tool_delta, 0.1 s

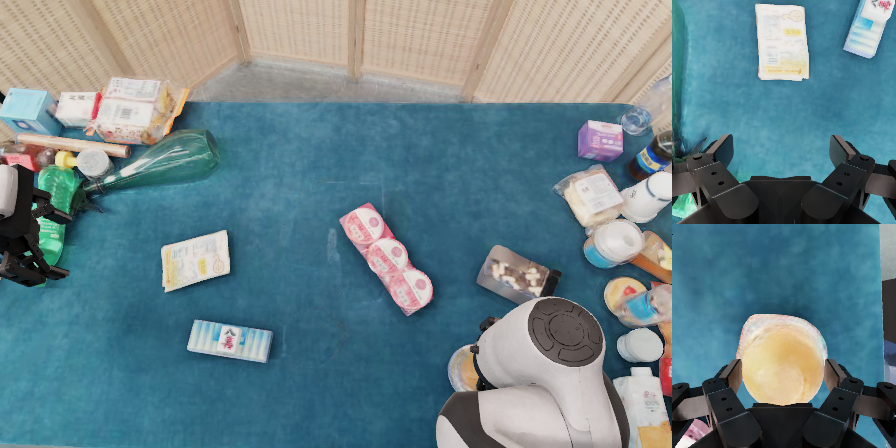R 219 778 68, 2 100 -3, -17 -2 -98, 72. L -444 671 249, 25 97 4, 18 0 -98, 85. Camera 845, -2 92 39, 100 2 0

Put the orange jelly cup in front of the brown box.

R538495503503498498460 L500500500
